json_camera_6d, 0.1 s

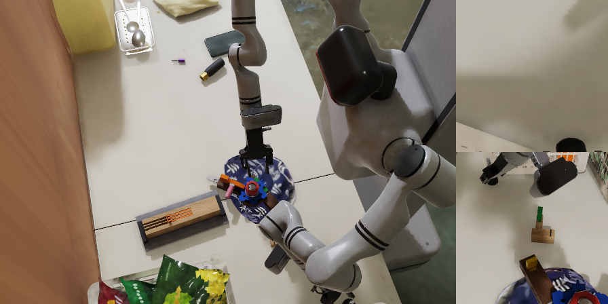R 81 47 1416, 12 89 43, -98 18 -10, 45. L 294 381 1325, 57 69 45, 58 -72 37, 49. Camera 1385, 0 -45 -89
{"right": {"position": [0.081, 0.047, 1.416], "rotation": [0.163, 0.413, -0.896, -0.979, 0.180, -0.096], "gripper": 0.045}, "left": {"position": [0.294, 0.381, 1.325], "rotation": [-0.577, -0.046, 0.816, 0.581, -0.725, 0.370], "gripper": 0.049}}

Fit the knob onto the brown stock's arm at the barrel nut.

{"right": {"position": [0.081, 0.047, 1.416], "rotation": [0.163, 0.413, -0.896, -0.979, 0.180, -0.095], "gripper": 0.044}, "left": {"position": [0.299, 0.385, 1.329], "rotation": [-0.577, -0.047, 0.815, 0.582, -0.725, 0.369], "gripper": 0.051}}
